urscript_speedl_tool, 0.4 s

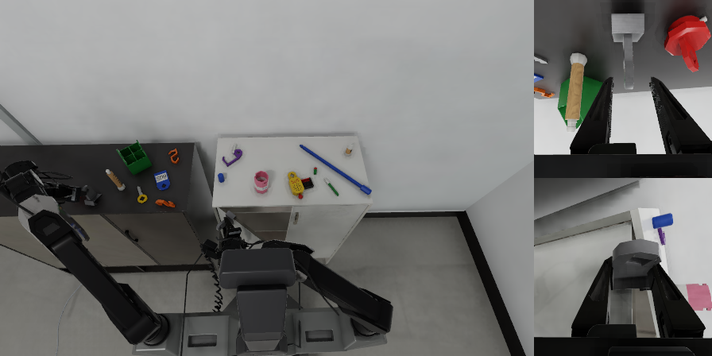R -141 960 392, -39 22 89, 25 -91 34, 34. L -633 871 466, 5 87 49, -99 -2 13, 36. Camera 958, 1 86 52, 100 -1 0

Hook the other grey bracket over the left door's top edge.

speedl(in_tool([-0.022, -0.014, 0.013, 0.01, 0.05, 0.01]), a=5) # right
rq_move(255) # right
speedl(in_tool([0.000, 0.000, 0.028, -0.03, -0.01, -0.03]), a=5) # left
rq_move(183) # left
